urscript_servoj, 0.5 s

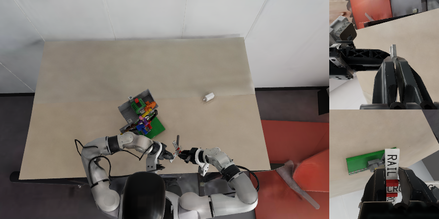R joints -61 -98 66 -26 -89 -32 -35, 218 -114 118, 17 73 -67, -76 53 38, 14. L joints -89 45 -72 -13 1 -29 -49, 195 -70 158, -16 -64 -75, 17 73 -66, 4. Camera 26 -43 1092, 38 1 -92, 4 -100 1
servoj([-1.0730, -1.7108, 1.1561, -0.4576, -1.5589, -0.5644, -0.6145]) # right
rq_move(210) # right
servoj([-1.5584, 0.7913, -1.2549, -0.2327, 0.0167, -0.5078, -0.8547]) # left
rq_move(244) # left

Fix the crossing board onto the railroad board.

rq_move(255) # right
servoj([-1.5589, 0.7409, -1.2627, -0.1450, 0.0420, -0.5451, -0.8427]) # left
rq_move(255) # left
